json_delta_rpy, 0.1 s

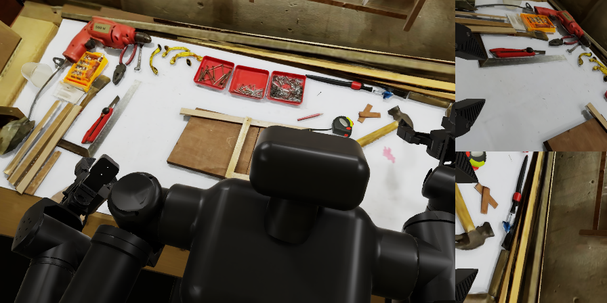R 481 -337 142, 78 21 -58, 27 -96 1, 108. L 163 462 118, 65 25 -71, -29 -78 -55, 56. Camera -163 52 1050, 43 10 -90, 21 -98 0

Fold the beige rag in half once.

{"left": {"position": {"x": -13.2, "y": 4.3, "z": -2.6}, "rotation": {"roll": 2.0, "pitch": 1.4, "yaw": 0.0}, "grip": 0.45}}
